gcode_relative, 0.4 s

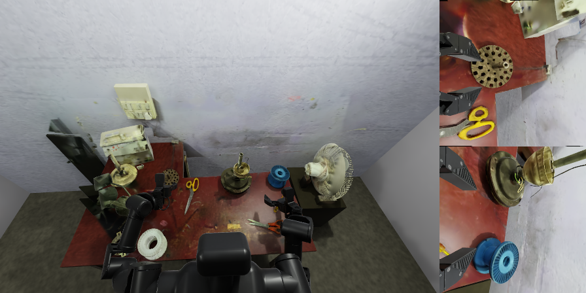R 478 -348 121, 78 21 -59, 26 -97 0, 108. L 568 300 94, 70 2 -71, 0 -100 -4, 54. Camera -41 23 1160, 66 -4 -75, -4 -100 3

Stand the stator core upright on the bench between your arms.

T2 G91 G1 X10.0 Y9.4 Z-1.7 A0.0 B0.0 C0.0 S54.0
